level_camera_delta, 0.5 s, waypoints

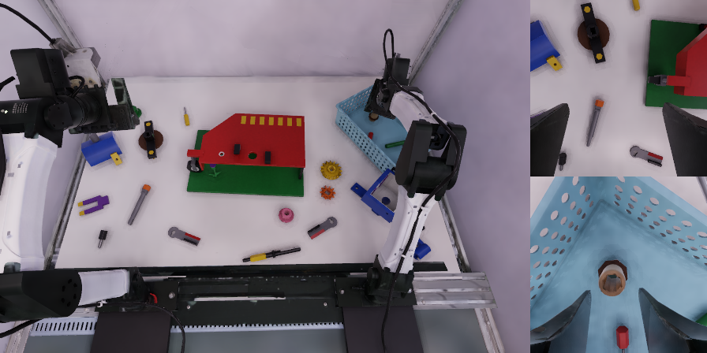R 384 767 655, 26 73 63, 93 -1 -37, 45. L -334 539 428, 4 68 73, 100 -9 3, 85. Camera 837, 1 88 47, 100 -1 0

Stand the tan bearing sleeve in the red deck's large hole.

R503505514503501500499 L500500500500500500500
